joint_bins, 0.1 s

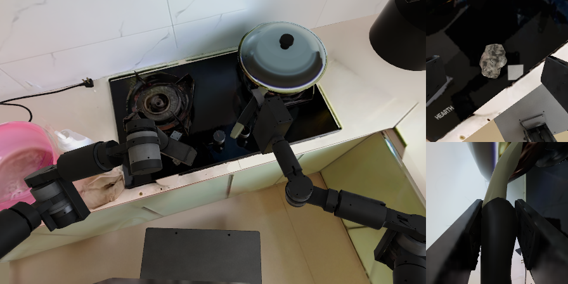R joints 141 -62 3 96 -33 -51 16, 572 -179 180, 94 31 -15, -19 9 -98, 24. L joints -138 -105 159 -80 -33 101 -54, 418 64 78, 16 -8 -98, -39 -92 1, 86. Camera 159 -76 832, 37 3 -93, 3 -100 -2

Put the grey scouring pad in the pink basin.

128 128 128 128 128 128 128 0 128 129 127 128 127 128 129 255
